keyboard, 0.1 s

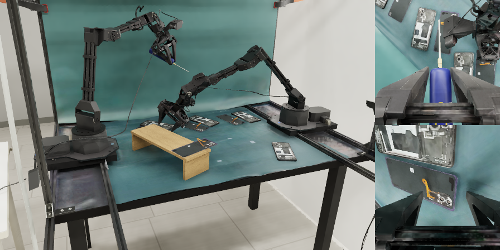R -93 517 1321, -44 86 26, 76 51 -39, 60. L -69 235 1420, 45 89 -4, -43 17 -89, 27. Camera 553, 0 36 93, 100 -1 0

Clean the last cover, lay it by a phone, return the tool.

L> x27
